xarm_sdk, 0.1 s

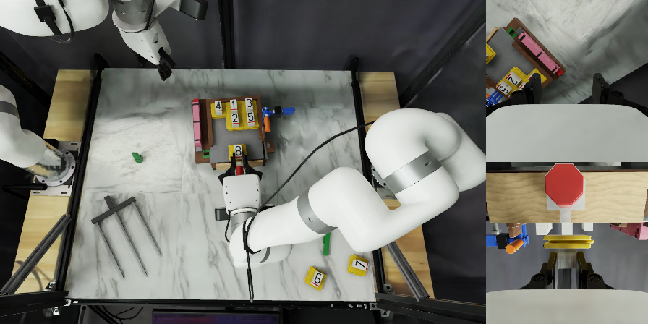R -1 -49 130, 99 10 -10, -10 99 1, 20. L 154 152 334, 0 0 -100, 59 81 0, 63. Camera -317 -66 991, 33 1 -94, 1 -100 0
right.set_servo_cartesian([-0.9, -48.8, 130.1, 176.9, 84.4, -177.2])
right.set_gripper_position(189)
left.set_servo_cartesian([154.3, 152.1, 334.2, -179.8, -0.1, 144.0])
left.set_gripper_position(599)

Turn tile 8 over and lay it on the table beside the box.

right.set_servo_cartesian([-0.9, -48.9, 128.1, 177.6, 84.5, -176.5])
right.set_gripper_position(0)
left.set_gripper_position(610)
